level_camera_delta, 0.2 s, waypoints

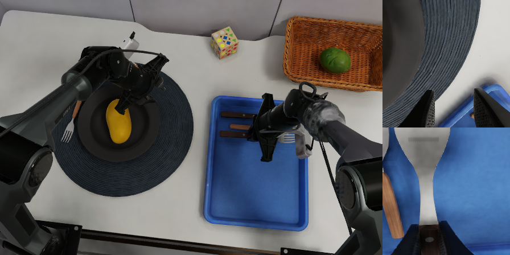R 157 903 283, -30 95 2, -8 0 -100, 13. L -88 841 374, 35 93 13, 65 -34 67, 31. Camera 956, 0 95 32, 100 0 0

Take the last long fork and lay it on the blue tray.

R501501500500501501487 L405525529509556529501
